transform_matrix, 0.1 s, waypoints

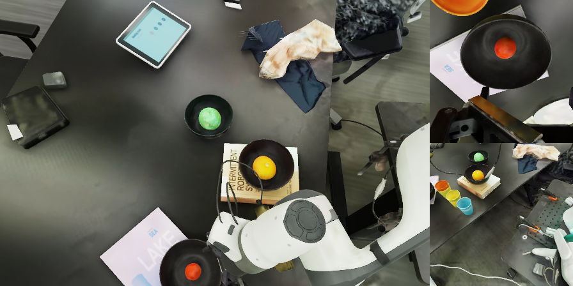R 759 342 187, 43 19 -88, -39 92 1, 89. Camera 749 396 976, 3 -44 -90, -100 -7 0
matrix: -0.815 -0.390 0.428 0.759 -0.343 0.921 0.187 0.342 -0.467 0.006 -0.884 0.187; gripper: 0.089

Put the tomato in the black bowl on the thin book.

matrix: -0.814 -0.390 0.430 0.740 -0.345 0.921 0.183 0.332 -0.468 0.000 -0.884 0.191
